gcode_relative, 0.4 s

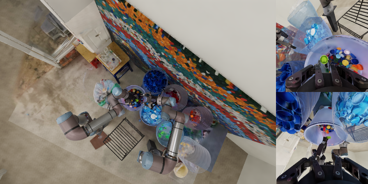R 530 44 354, -28 81 -51, -90 -41 -16, 59. L 510 95 248, 8 -57 -81, -55 66 -51, 29. Camera 476 56 1569, 8 4 -100, 43 -90 0

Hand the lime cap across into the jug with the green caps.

T1 G91 G1 X-1.3 Y6.6 Z0.7 A0.5 B-0.3 C0.9 S58.3
T2 G91 G1 X0.2 Y5.3 Z19.9 A-3.0 B-5.4 C-4.7 S0.0
